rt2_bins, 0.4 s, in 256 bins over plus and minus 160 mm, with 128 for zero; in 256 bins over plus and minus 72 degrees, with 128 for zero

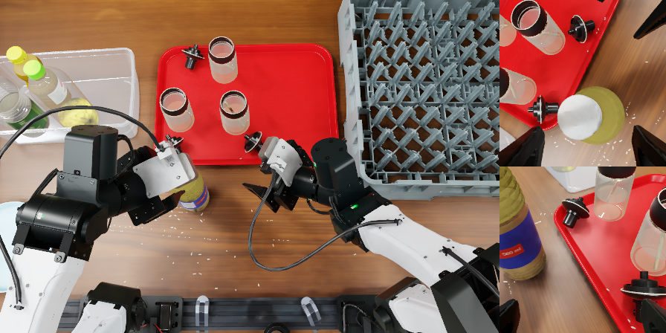R 267 -1 111, 40 78 -48, 89 -46 -2, 79. L 221 150 210, 43 -44 -79, -86 -45 -23, 60. Camera 18 5 889, 31 1 -95, -1 -100 -2

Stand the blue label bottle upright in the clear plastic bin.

0 176 107 98 108 151 121 42 128 133 135 101 124 176 93
